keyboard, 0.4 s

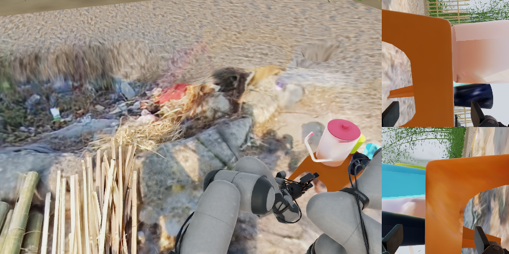R 857 996 719, -45 -6 89, 4 100 9, 89. L 599 1003 754, 90 -8 44, -4 -99 -10, 89. Camera 1233, 0 66 75, 100 0 0

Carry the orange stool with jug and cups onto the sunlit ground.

-
